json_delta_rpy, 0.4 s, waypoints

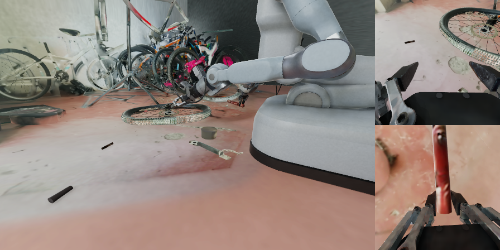R 287 -699 65, 23 -34 -91, -61 -78 14, 30. L 421 219 231, 80 -11 -58, -14 -99 -1, 101. Camera -68 963 457, 46 -82 -34, -87 -49 0

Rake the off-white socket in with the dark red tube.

{"right": {"position": {"x": 30.4, "y": -88.3, "z": -13.6}, "rotation": {"roll": -1.0, "pitch": 2.1, "yaw": -2.0}, "grip": 0.00}}
